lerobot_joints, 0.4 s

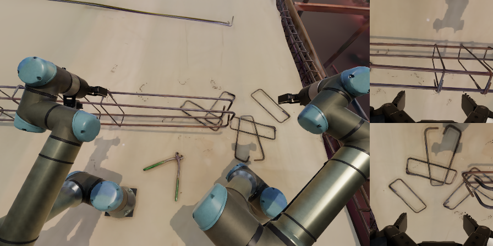R joints 45 -126 110 -94 -71 -41, 371 -409 409, 45 2 -89, -1 100 1, 88. L joints 73 -127 112 -103 -82 -14, 372 419 420, 47 2 -88, -1 100 2, 88. Camera -108 21 1030, 50 1 -86, 4 -100 1
{"right_j1.pos": 45.2, "right_j2.pos": -125.8, "right_j3.pos": 109.8, "right_j4.pos": -93.6, "right_j5.pos": -71.4, "right_j6.pos": -41.3, "right_grip.pos": 100, "left_j1.pos": 73.4, "left_j2.pos": -126.9, "left_j3.pos": 112.0, "left_j4.pos": -102.9, "left_j5.pos": -81.5, "left_j6.pos": -14.2, "left_grip.pos": 100}

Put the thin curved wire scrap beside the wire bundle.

{"right_j1.pos": 45.2, "right_j2.pos": -125.8, "right_j3.pos": 109.8, "right_j4.pos": -93.6, "right_j5.pos": -71.4, "right_j6.pos": -41.3, "right_grip.pos": 100, "left_j1.pos": 84.8, "left_j2.pos": -123.8, "left_j3.pos": 113.1, "left_j4.pos": -98.9, "left_j5.pos": -83.1, "left_j6.pos": -5.1, "left_grip.pos": 100}
